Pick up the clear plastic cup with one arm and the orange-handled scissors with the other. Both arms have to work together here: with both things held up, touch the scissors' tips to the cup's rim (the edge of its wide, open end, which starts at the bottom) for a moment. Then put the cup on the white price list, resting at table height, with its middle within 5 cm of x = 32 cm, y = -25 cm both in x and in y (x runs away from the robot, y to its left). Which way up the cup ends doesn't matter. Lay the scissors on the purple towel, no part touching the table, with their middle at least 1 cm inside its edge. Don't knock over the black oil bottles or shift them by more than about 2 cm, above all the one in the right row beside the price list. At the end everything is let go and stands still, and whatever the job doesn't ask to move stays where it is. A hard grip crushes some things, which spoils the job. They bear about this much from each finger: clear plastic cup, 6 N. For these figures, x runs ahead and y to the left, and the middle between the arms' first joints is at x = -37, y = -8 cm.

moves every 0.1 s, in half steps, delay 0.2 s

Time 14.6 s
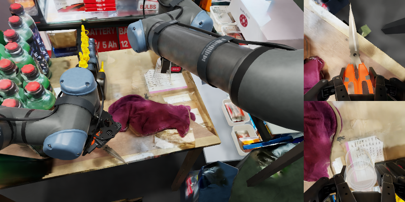C555 R525662405500600500498500600060 L468679332500600499435499424053

R580452388
R595454365
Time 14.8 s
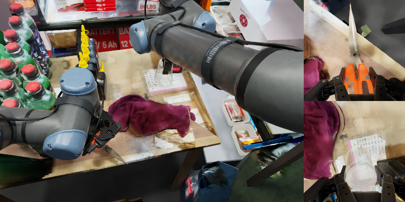C555 R529659400500600500498500600060 L468679332500600499435499424053

R599464354
R593476362
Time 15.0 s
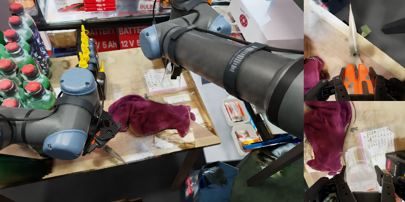C555 R537655388500600500498500600060 L468679332500600499435499424053

R577488383
R552496422
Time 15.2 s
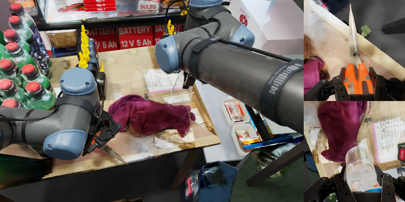C555 R546652374500600500498500600060 L468679332500600499435499424053

R524500464
R506500492
